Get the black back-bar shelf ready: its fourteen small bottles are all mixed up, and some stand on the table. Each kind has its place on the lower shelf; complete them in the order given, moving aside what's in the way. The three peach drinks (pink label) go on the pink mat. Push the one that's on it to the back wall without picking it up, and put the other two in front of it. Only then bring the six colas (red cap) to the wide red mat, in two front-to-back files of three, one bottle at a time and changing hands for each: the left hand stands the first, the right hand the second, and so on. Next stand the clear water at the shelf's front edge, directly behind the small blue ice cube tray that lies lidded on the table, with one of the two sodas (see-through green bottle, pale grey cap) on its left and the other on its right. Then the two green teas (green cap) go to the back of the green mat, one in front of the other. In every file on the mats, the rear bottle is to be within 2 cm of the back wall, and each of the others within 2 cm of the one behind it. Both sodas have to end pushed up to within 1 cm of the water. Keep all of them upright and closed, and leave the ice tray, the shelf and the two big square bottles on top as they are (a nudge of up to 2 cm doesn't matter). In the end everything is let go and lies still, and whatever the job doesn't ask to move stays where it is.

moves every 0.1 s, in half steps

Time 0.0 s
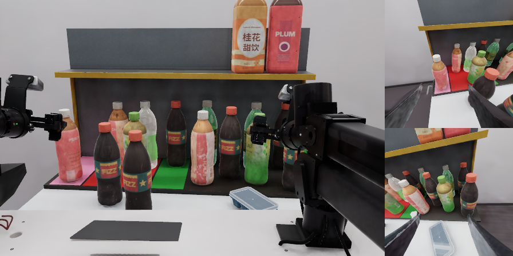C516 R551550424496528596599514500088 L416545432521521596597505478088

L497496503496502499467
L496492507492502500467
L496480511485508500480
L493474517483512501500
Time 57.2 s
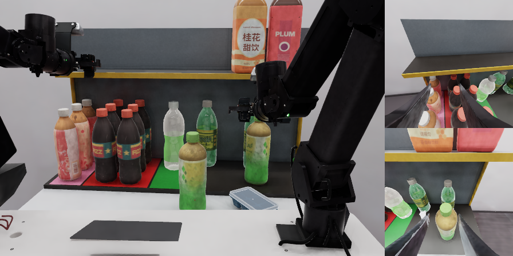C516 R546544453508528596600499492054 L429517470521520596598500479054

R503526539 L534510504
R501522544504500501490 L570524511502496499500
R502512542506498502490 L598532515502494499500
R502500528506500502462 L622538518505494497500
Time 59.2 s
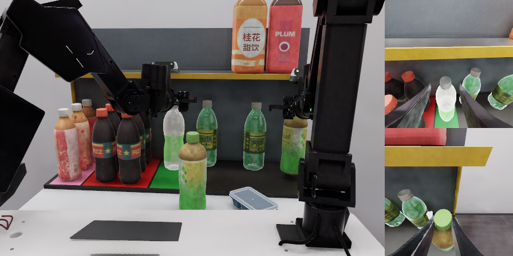C516 R575546469510528595599499490028 L486540479517513598599500483054

R505474516521494494490
R498482508514496496490
R496492501506498500490
R498494499504498499527
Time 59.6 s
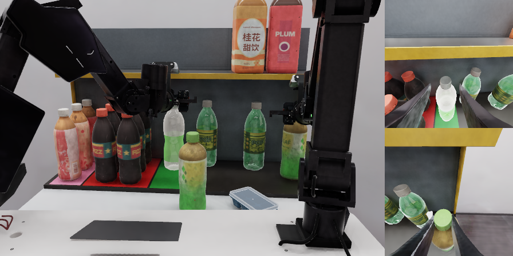C516 R575549469508528596600499492031 L486540479517513598599500483054

R498496499502500501527
R498498499500500500520
R501504498
hold
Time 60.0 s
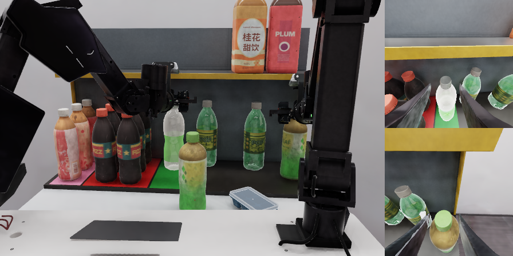C516 R575549469508528596600499492054 L486540479517513598599500483054

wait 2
R503488490502502501500 L502512520
R505478483502504501500 L507524540
R513462472502508501500 L507524546502500501489
R521454465502512501500 L506516544502500499489
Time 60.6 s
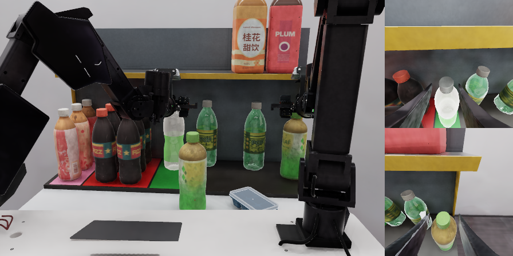C516 R576542466511525596599498490054 L486545486515514598599501485047

R546446460504518501500 L507504525503502497462
R563446457503522503500 L504498514502502499467
R570454463501522502500 L505492506502502499481
R568462470504518501500 L501492502502500499484
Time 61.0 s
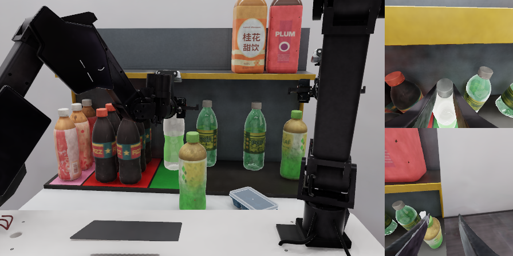C516 R588531458524521595597498476054 L487547488516514598599501484028

R553476478501514502500 L503474505506500494484
R536480486501508502500 L504458507512500489484
R514488494 L504430507513500485490
R502496499 L506402508516500482490
